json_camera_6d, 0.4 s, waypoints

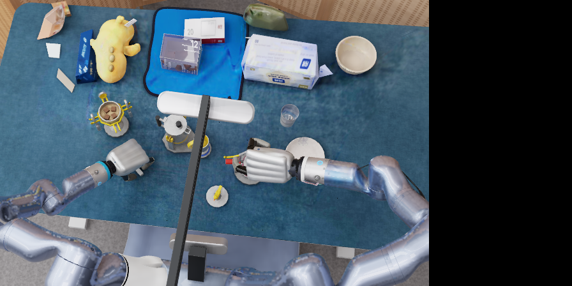R 110 31 1293, -3 -4 100, -99 10 -3, 102, tips -21 69 139, -27 162 136, -27 82 75, -44 82 67, -61 88 57. L -219 84 1551, 37 65 66, 74 -64 21, 26, tips 31 94 113, 58 123 134, 54 83 87, 90 89 99, 80 91 59. Camera 1505, 0 -32 -95
{"right": {"position": [0.110, 0.031, 1.293], "rotation": [0.097, 0.994, 0.047, -0.995, 0.099, -0.030], "gripper": 0.102, "thumb": [-0.021, 0.069, 0.139], "index": [-0.027, 0.162, 0.136], "middle": [-0.027, 0.082, 0.075], "ring": [-0.044, 0.082, 0.067], "little": [-0.061, 0.088, 0.057]}, "left": {"position": [-0.219, 0.084, 1.551], "rotation": [-0.561, -0.412, 0.718, 0.742, -0.635, 0.215], "gripper": 0.026, "thumb": [0.031, 0.094, 0.113], "index": [0.058, 0.123, 0.134], "middle": [0.054, 0.083, 0.087], "ring": [0.090, 0.089, 0.099], "little": [0.080, 0.091, 0.059]}}

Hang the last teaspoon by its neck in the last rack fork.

{"right": {"position": [0.110, 0.031, 1.293], "rotation": [0.097, 0.994, 0.047, -0.995, 0.099, -0.029], "gripper": 0.104, "thumb": [-0.021, 0.069, 0.139], "index": [-0.027, 0.162, 0.137], "middle": [-0.027, 0.082, 0.075], "ring": [-0.044, 0.082, 0.067], "little": [-0.061, 0.088, 0.057]}, "left": {"position": [-0.219, 0.085, 1.555], "rotation": [-0.563, -0.416, 0.714, 0.745, -0.630, 0.221], "gripper": 0.000, "thumb": [0.028, 0.097, 0.107], "index": [0.058, 0.116, 0.132], "middle": [0.054, 0.083, 0.087], "ring": [0.090, 0.089, 0.099], "little": [0.080, 0.091, 0.059]}}
